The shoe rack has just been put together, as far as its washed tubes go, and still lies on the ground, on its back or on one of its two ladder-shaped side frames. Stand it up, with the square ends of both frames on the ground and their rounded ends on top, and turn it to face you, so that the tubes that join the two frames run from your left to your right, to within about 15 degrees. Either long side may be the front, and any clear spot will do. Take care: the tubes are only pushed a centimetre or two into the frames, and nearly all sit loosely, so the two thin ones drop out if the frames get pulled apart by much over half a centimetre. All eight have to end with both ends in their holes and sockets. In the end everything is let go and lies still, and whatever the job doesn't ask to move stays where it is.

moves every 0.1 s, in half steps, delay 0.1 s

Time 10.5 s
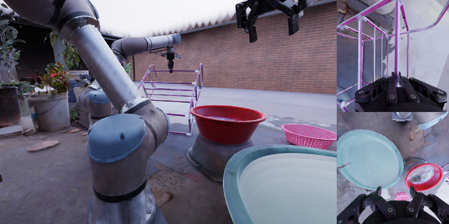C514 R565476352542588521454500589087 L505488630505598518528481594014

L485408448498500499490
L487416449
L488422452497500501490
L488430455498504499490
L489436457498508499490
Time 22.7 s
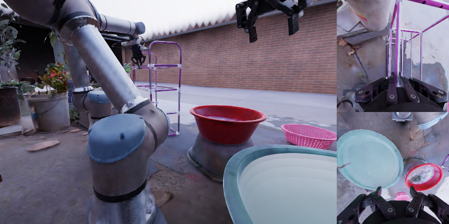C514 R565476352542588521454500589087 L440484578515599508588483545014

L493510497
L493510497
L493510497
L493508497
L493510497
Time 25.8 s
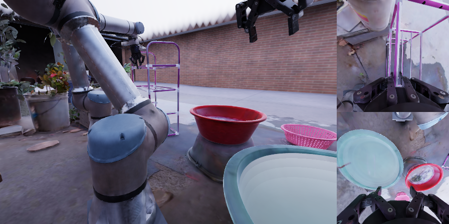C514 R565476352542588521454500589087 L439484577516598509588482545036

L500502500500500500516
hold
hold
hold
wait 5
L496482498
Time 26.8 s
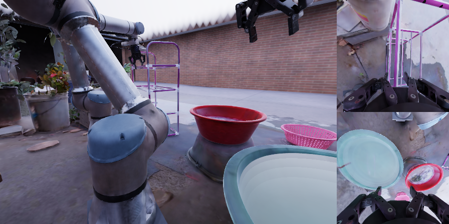C514 R565476352542588521454500589087 L439484577516598509588482545053

L495466497
L490432493
L486406493
L483384490
L481374489
L483384490
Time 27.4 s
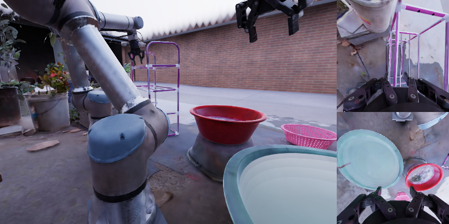C514 R565476352542588521454500589087 L437472576515598509588482545053

L483398490
L487428494
L491454496
L495474497
L498486499
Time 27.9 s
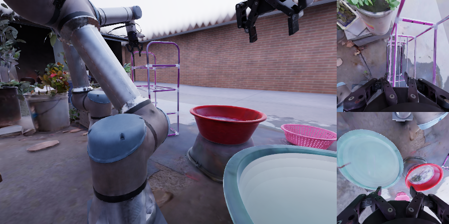C514 R565476352542588521454500589087 L435461575515598509588482545053

L500492500
L500494500
hold
hold
hold
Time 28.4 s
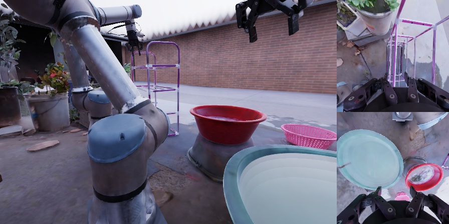C514 R565476352542588521454500589087 L435460575515598509588482545053

hold
hold
hold
hold
hold
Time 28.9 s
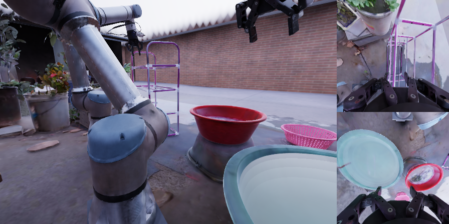C514 R565476352542588521454500589087 L435459575516598509588482545053

hold
hold
hold
hold
hold
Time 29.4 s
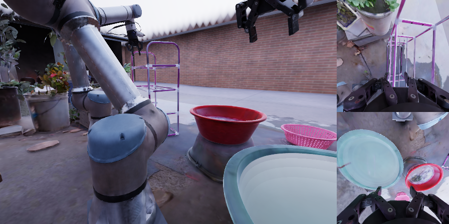C514 R565476352542588521454500589087 L435459575516598509588482545053

done
